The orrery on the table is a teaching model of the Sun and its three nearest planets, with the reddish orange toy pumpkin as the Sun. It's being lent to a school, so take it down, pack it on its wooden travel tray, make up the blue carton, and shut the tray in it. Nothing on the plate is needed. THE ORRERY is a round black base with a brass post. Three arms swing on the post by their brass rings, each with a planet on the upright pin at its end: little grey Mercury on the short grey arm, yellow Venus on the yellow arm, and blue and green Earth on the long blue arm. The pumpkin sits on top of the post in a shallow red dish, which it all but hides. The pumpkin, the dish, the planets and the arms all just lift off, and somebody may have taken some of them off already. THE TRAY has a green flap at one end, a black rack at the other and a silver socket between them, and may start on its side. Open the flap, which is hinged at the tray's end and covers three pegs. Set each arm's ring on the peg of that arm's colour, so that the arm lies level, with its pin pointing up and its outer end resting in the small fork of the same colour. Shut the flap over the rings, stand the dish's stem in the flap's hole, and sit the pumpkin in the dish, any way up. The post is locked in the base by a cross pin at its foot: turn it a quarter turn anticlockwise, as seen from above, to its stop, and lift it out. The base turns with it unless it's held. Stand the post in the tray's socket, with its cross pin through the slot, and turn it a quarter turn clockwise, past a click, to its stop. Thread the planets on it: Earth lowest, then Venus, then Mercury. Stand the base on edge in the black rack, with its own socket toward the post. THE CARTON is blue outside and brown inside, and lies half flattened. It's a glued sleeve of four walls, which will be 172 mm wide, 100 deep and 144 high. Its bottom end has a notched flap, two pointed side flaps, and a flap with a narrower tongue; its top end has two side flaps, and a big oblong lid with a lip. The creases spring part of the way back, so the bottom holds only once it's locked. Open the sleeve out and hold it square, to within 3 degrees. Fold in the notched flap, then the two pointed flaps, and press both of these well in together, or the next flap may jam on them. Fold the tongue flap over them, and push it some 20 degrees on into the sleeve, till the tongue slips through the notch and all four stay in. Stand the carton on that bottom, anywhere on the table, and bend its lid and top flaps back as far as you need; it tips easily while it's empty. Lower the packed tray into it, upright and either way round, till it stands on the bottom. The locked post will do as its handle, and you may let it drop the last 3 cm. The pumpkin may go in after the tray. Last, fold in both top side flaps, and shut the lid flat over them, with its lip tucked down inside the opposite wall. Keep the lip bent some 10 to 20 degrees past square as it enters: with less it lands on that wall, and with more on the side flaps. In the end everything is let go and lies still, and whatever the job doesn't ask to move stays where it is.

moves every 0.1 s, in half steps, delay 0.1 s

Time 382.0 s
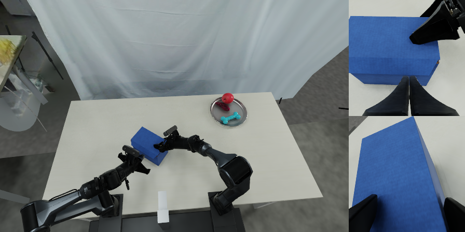C556 R486730357425560528560543567073 L467716332538565566587499451000

L496502500
hold
hold
hold
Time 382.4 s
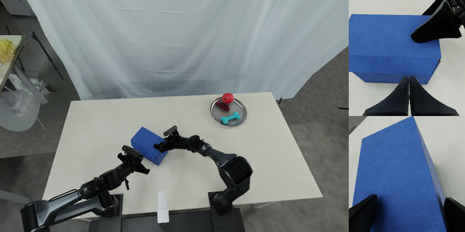C556 R486730357425560528560543567073 L467716332537566566587500451000

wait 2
R502492502 L496506504487500507500
R500482500 L491510505477502514500
R500474500 L489512505466504519500
R500466502 L492518503464506521500
R497466506 L496518502472504516500
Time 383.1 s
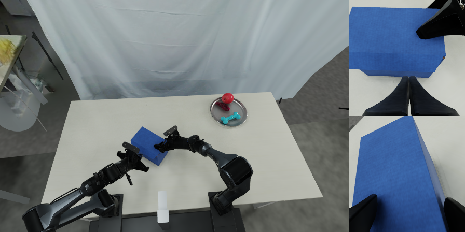C556 R487730356427563527561543566073 L465717333532578554587499450000

R495460506 L496516500477504514500
R493454507506500505500 L494514501477502514500
R491450507505500507500 L492514503474502516500
R491450509505500507500 L492516503470504517500
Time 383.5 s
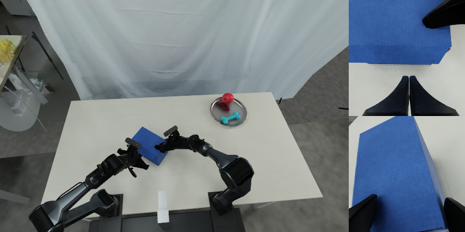C556 R488730355428564526562542566073 L464718333527585545586500449000

R489452511507500509500 L490518503466504519500
R487452511507500511500 L492514501475504514500
R487454511507500511500 L496510500485502509500
R487454511507500511500 L500506500494500503500
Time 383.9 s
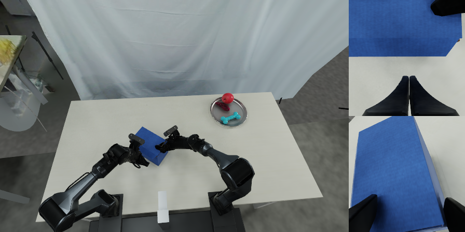C556 R488730355429565526562542566073 L462720334520593532585500447000

R487454511507500511500 L502504502
R487458509505500511500 L502504502
R489468505503500508500 L500504500
R494482503 L500504500
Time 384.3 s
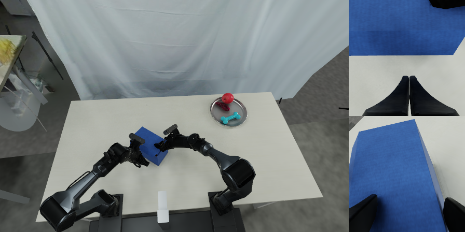C556 R487725357426562528561542568073 L462720334519593531585500447000

R498492502
hold
hold
hold
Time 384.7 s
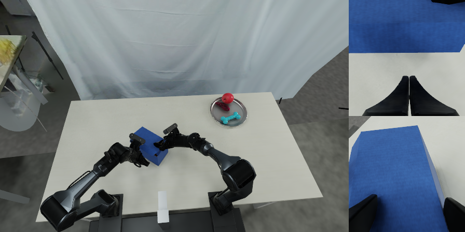C556 R486724357426561528560542568073 L462721334519593530585500447000

hold
L509506513
L518512528
L521512534
L525506538
L521504534504502496500
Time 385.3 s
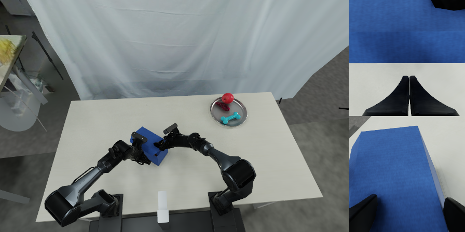C556 R486724357426561528560542568073 L465723337518594528585500448000

L519506530504502496500
L516512524
L514514521
L514514523504502496500
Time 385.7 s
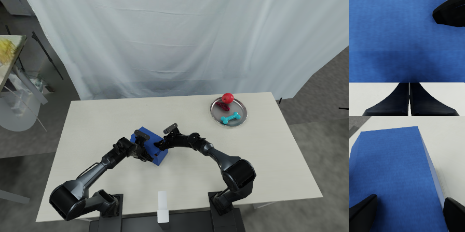C556 R486724357426561528560543568073 L466725340518595528585500447000

L518512528506502497500
L516508524508500497500
R500504498 L514502521509500495500
R500504496 L512496519511500495500
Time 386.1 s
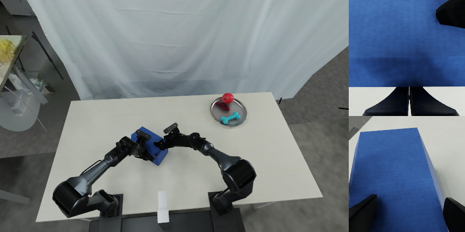C556 R486724357426560528560543567073 L467727341517595526585499447000

R500504496 L510494519509500495500
R500504498 L502490502511502495500
L495488489509502495500
L493488487508502497500
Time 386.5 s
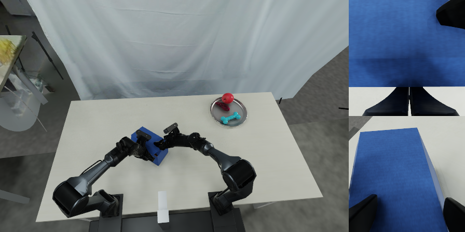C556 R486724357426560528560543567073 L467727341518594528585499447000

L493486483515500491500
L494486479523500488500
L500484480532500481500
L503480486536500479500
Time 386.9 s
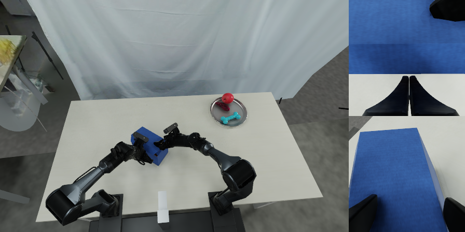C556 R486724357426560528560543567073 L466725338524589537585499447000

L507478491538502477500
L509478491540502478500
L509478491540502476500
L509478491540500476500
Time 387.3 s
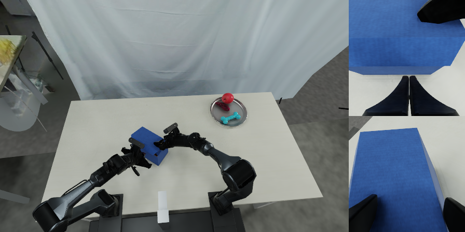C556 R486724357426560528560543567073 L468722337535576555585499447000

L507484495528500482500
L504490496515500491500
L500494498508502497500
L500498496
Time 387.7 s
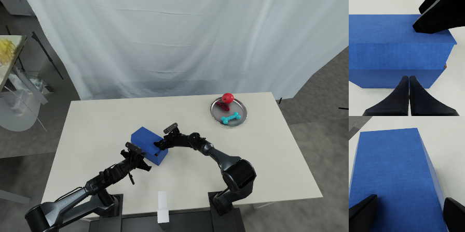C556 R486724357426560528560543567073 L469720337539567563585499448000

hold
hold
hold
hold
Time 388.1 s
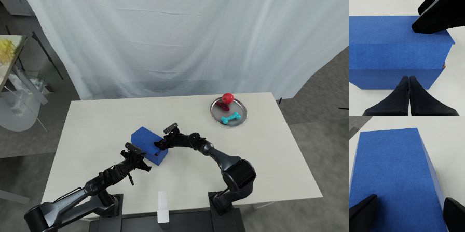C556 R486724357426560528560543567073 L469720336540566564585500447000

hold
hold
hold
L505504509
L509506517
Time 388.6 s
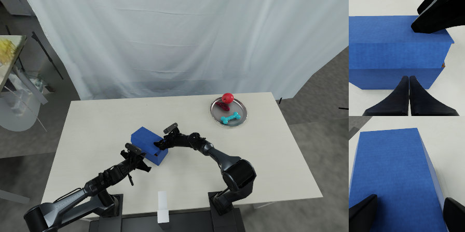C556 R486724357426560528560543567073 L469720336541565564585500447000

R500504498 L510506521
R500504498 L510506521
R500504500 L508508519
L509506517
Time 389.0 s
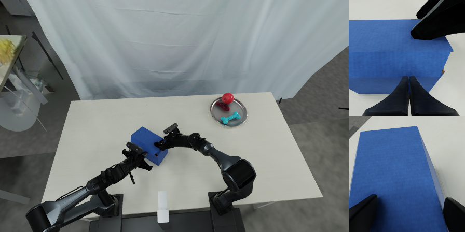C556 R487724357426561528560542568073 L470721338541565564584499446000

R500504502 L509510517
R500504502 L509514517
R500504502 L507516517
L503516512
